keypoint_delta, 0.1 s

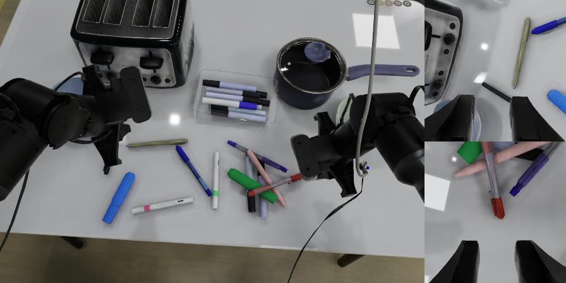R 209 580 218, -9 99 4, -20 -5 98, 26. L -163 485 272, 12 88 47, 21 43 -88, 25. Camera 692, 0 91 42, 100 0 0

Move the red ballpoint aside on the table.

R499509508500498487490500494 L473520484494508471486514482
